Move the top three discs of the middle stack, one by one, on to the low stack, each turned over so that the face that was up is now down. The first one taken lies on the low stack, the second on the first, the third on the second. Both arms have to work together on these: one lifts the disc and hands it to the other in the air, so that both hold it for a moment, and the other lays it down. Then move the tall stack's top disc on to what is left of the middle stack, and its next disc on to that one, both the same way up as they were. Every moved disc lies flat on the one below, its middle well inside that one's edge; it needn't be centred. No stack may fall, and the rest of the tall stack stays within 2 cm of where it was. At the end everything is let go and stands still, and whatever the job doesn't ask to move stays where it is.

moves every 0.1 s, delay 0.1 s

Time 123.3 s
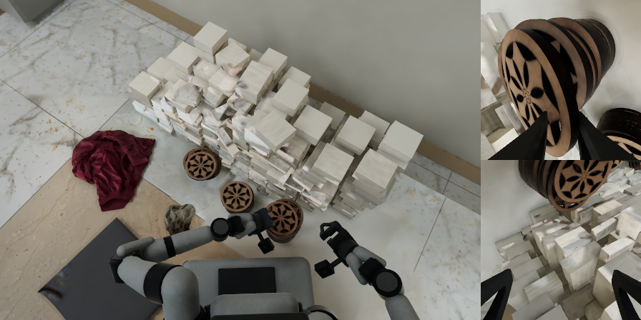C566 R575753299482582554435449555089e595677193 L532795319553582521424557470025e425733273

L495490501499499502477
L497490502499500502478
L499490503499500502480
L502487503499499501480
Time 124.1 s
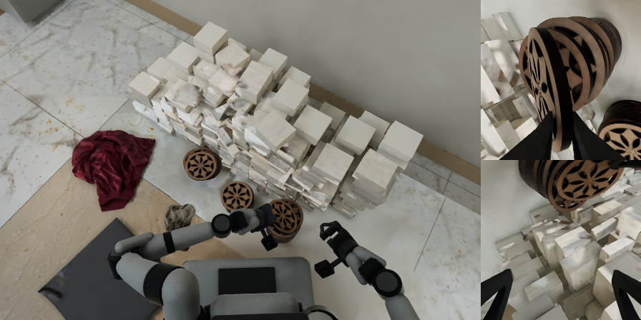C566 R575753299482582554435449555089e595677193 L534786320552583521423556469015e425729275

L504491501499500501486
L505490501499500501487
L507487502499500501488
L507486503499500500488
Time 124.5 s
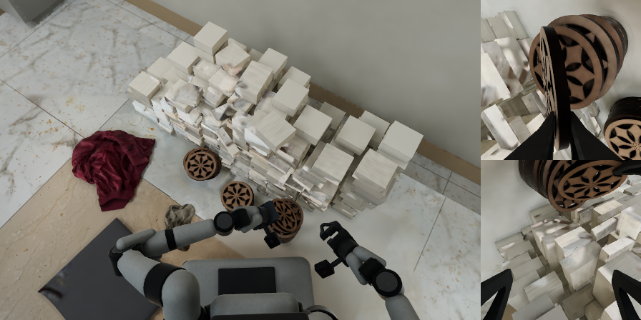C566 R575753299482582554435449555089e595677193 L536782321552583521423556469012e427728277

L507486503499500500489
L506487503500500501491
L505490502500500500491
L499488505501500499491
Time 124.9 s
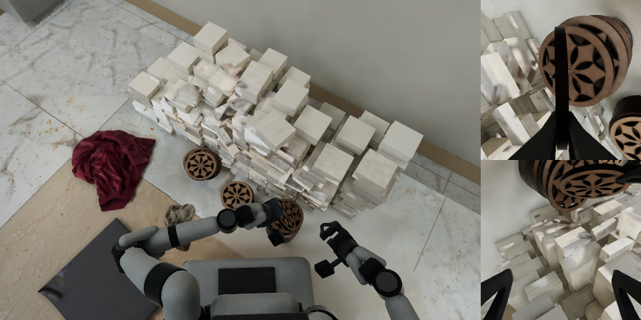C566 R575753299482582554435449555089e595677193 L538778322551584521423555468009e428727279

L495486507501500497492e494486501
L494482508502500497492
L496485507502500497492
L495490505501500496492
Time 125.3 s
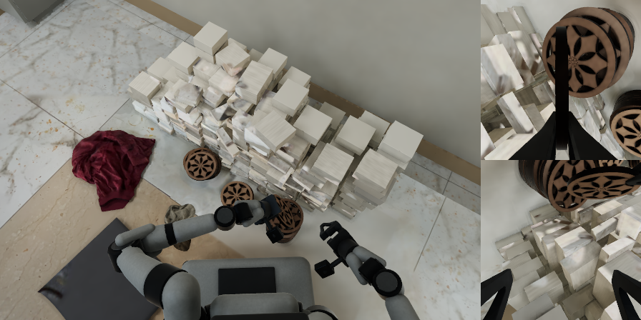C566 R575753299482582554435449555089e595677193 L536775324552583522424556468009e426724279

L491493506502500495492
L488495508502500495492
L488496507502500495492
L488497507501500495492
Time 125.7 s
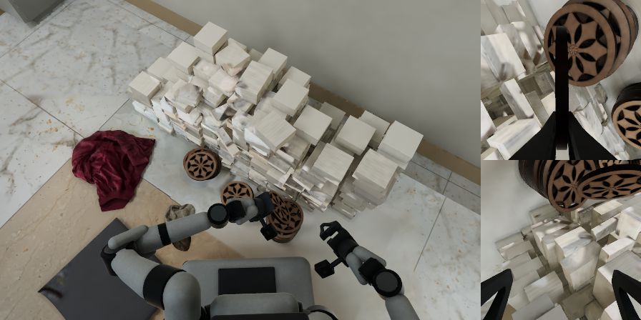C566 R575753299482582554435449555089e595677193 L532773327555580524426560470009e423722277

L488498506501499496492e491488494
L490497507501499496492e493488496
L488497507501500496492
L488496509502500496492
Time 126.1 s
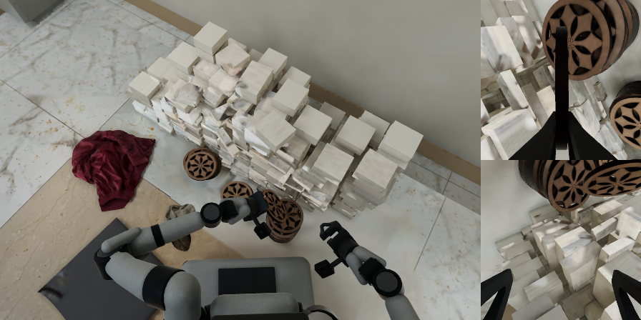C566 R575753299482582554435449555089e595677193 L527774328558577525429564469009e420719274

L487496510502499496492
L487497508502499495492
L487497509502499495492
L487500507501499496492
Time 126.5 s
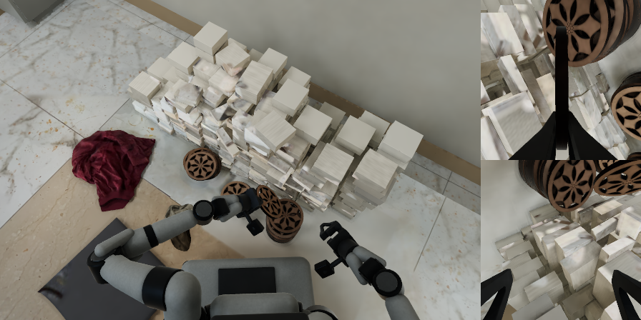C566 R575753299482582554435449555089e595677193 L522774332561574528432568471009e418717272

L487498508501499496492
L489497507501500495492
L489497507501500495492
L488498506501499495492
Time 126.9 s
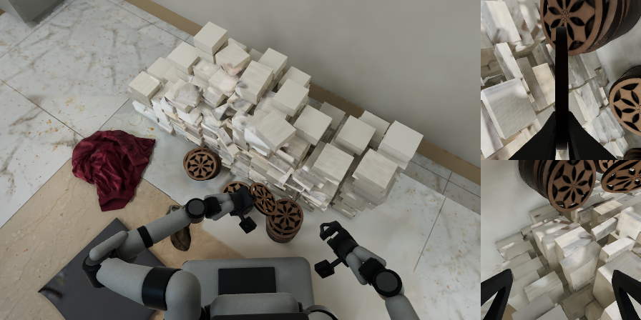C566 R575753299482582554435449555089e595677193 L517774334564571530435571472009e416716270

L487497508501499495492
L487498508501499496492
L487498508502499496492
L488497507502500495492
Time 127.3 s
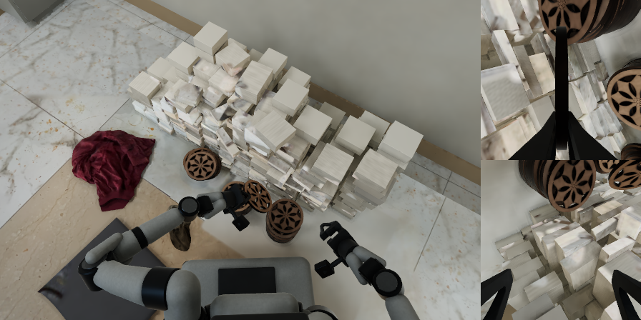C566 R575753299482582554435449555089e595677193 L512775337566568532438574472009e414715268

L487497508502499495492
L488497508501499496492
L489498506501500496492
L489498508502500495492
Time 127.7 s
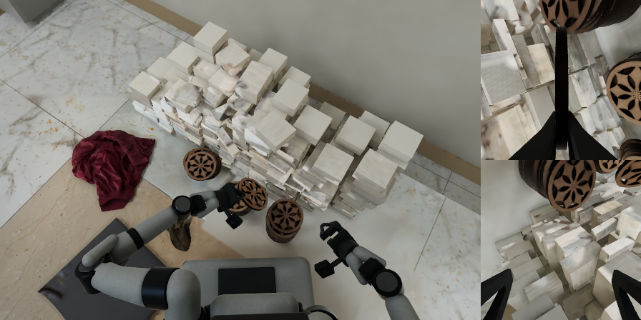C566 R575753299482582554435449555089e595677193 L507776339569564533442577473009e413714266

L488499508502499495492
L487500508502499496492
L487499507502500496492
L487499508502500496492
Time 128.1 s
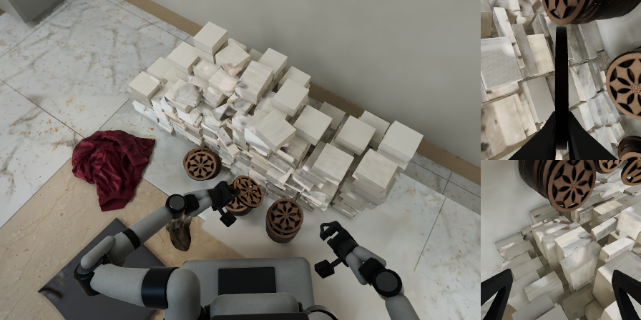C566 R575753299482582554435449555089e595677193 L502777341572560535446580474009e413714265

L488499508502499495492
L489499507502499496492
L490503505502500497492
L491505506502500497492
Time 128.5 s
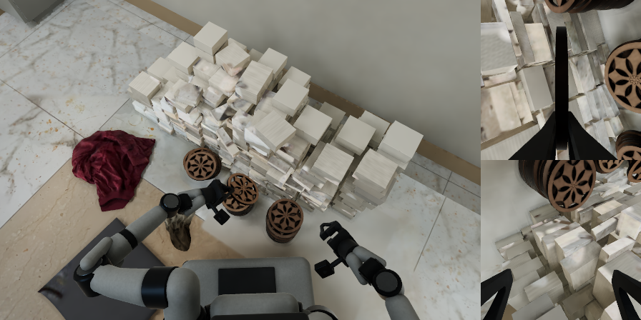C566 R575753299482582554435449555089e595677193 L497778344574557537449582474009e412715265

L492507506501500496492
L494506505501500496492
L495505505502500496492
L494506505502500496492
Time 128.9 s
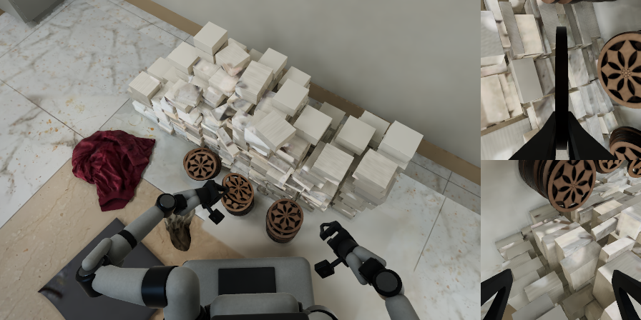C566 R575753299482582554435449555089e595677193 L493783345575555538451584475009e413718265

L494506505502500496492
L497507504501500497492
L501507502
L503507501
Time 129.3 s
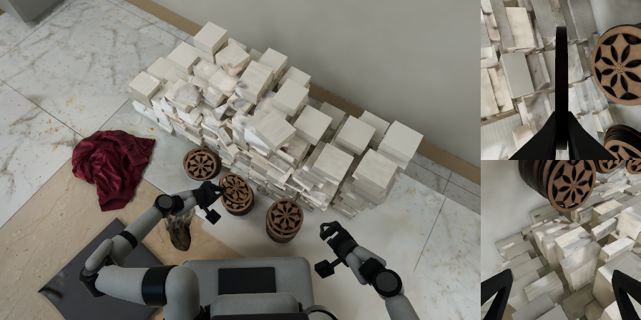C566 R575753299482582554435449555089e595677193 L490788347575553539453585475009e414721265

L502506502
L501505503
L501503502
L502503502502501498492
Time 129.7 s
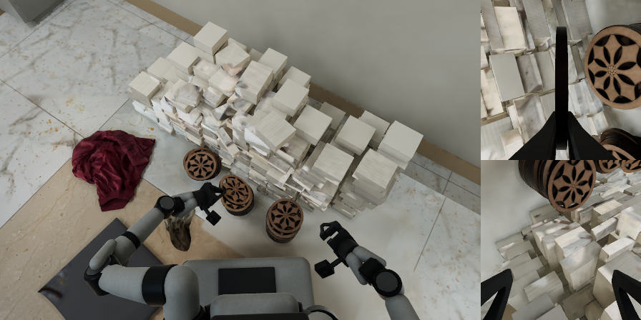C566 R575753299482582554435449555089e595677193 L490792347575553539453585475009e415724266

L501503502
L501502502
L501500501
L501499502
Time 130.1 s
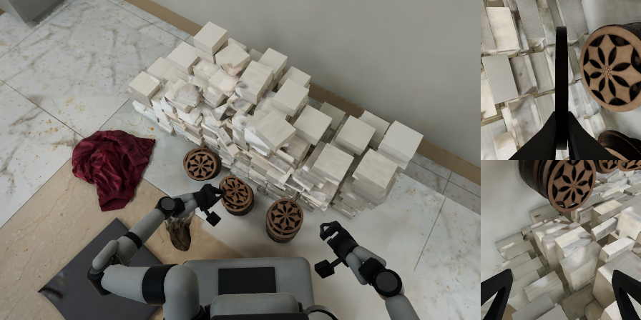C566 R575753299482582554435449555089e595677193 L490795347576553539453585476009e416726266

L502499502
L502499502
L502499502
L501500502
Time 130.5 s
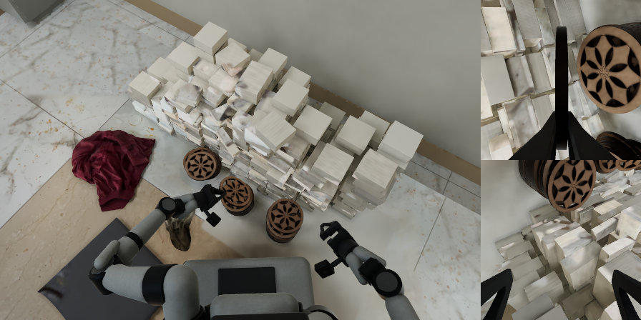C566 R575753299482582554435449555089e595677193 L490797347576553539453585476009e416728266

L501500502
L502499501e501509497
L502499501e501509497
L502502500
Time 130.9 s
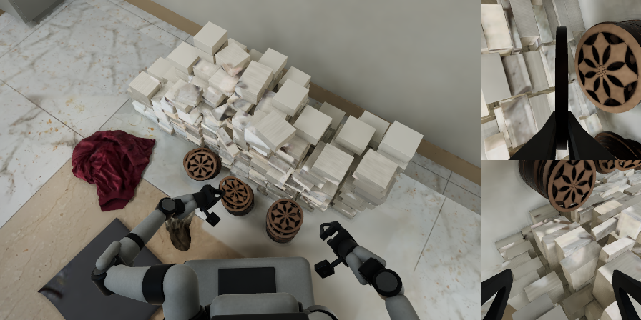C566 R575753299482582554435449555089e595677193 L489799348576552540454585476009e417730266

L503502499
L502500500
hold
L501497501
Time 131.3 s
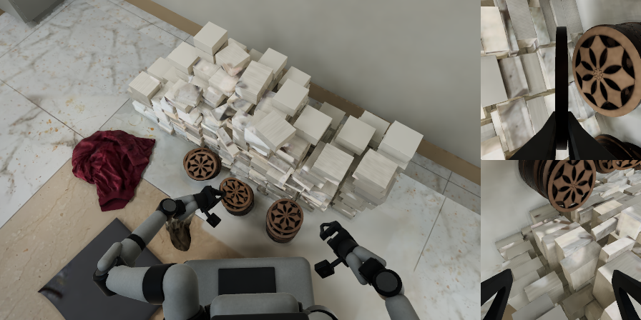C566 R575753299482582554435449555089e595677193 L490800347576552539454585476009e417731266

L501496502
L501496501
L501496502
L501497501
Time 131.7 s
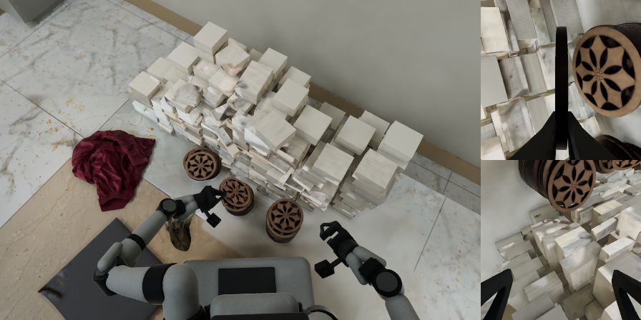C566 R575753299482582554435449555089e595677193 L490800347576552539454586477009e418732266

L501498501
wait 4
L502505502
L503511503500499499492
L503512503
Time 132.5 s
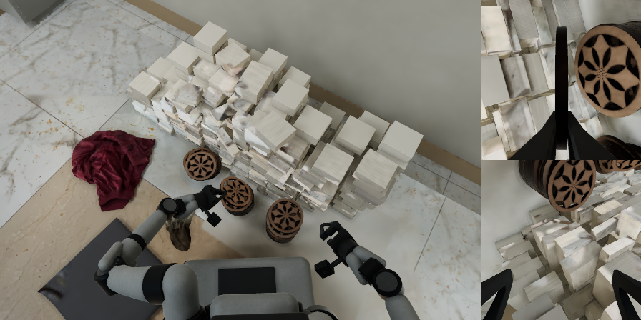C566 R575753299482582554435449555089e595677193 L490800348577551539455586477009e418732266

L503514500
L503514502
L503516502500500499492
L502512500e507515497
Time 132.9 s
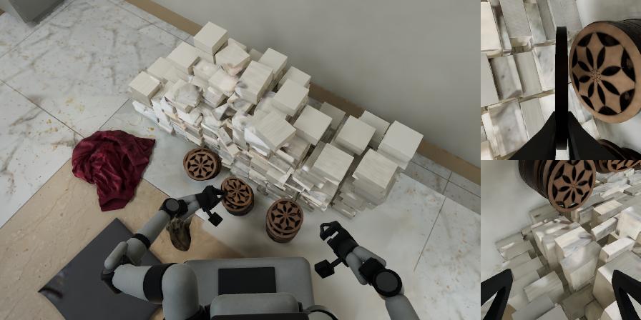C566 R575753299482582554435449555089e595677193 L491805349577550540455587477009e421736267

L501508498e504513495
L501508497
L502509496499501502526
L499508498498500503526
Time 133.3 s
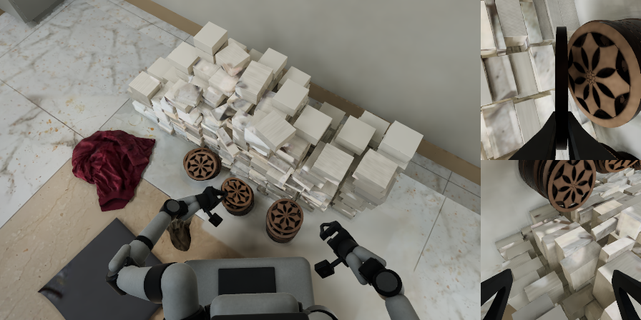C566 R575753299482582554435449555089e595677193 L491808349578549540457587478011e423740266

L495511498497500506521
L493514497496500508500
L492516495496500508500
L491516496497500507500
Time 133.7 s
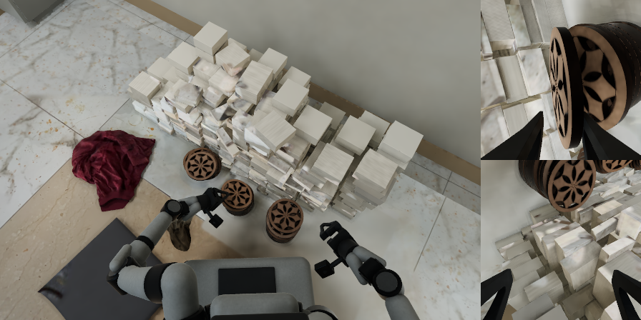C566 R575753299482582554435449555089e595677193 L491811348575555538452584475033e423740266

L491516497497500507500
L490516496497500507500
L491515496497500507500
L491514496497500506500
